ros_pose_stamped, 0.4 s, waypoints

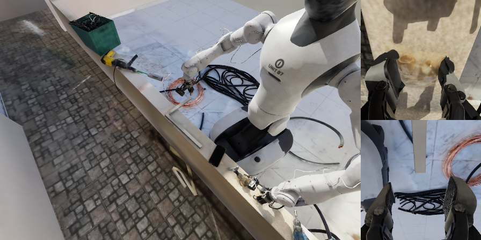R 246 -483 110, -1 1 -100, 23 -97 -1, 69. L 255 399 19, 9 -15 -98, -96 -29 -4, 49. Camera 742 273 1092, -26 -47 -84, -87 49 0
right_pose: {position: {x: 0.2465, y: -0.4828, z: 0.1102}, orientation: {x: -0.993, y: -0.116, z: 0.003, w: 0.003}}
right_gripper: {position: 0.0694}
left_pose: {position: {x: 0.2551, y: 0.3987, z: 0.0194}, orientation: {x: 0.798, y: -0.596, z: 0.082, w: 0.036}}
left_gripper: {position: 0.0492}

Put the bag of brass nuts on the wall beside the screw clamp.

right_pose: {position: {x: 0.2465, y: -0.4828, z: 0.1102}, orientation: {x: -0.993, y: -0.117, z: 0.003, w: 0.004}}
right_gripper: {position: 0.0703}
left_pose: {position: {x: 0.2551, y: 0.3987, z: 0.0194}, orientation: {x: 0.798, y: -0.595, z: 0.082, w: 0.036}}
left_gripper: {position: 0.0889}
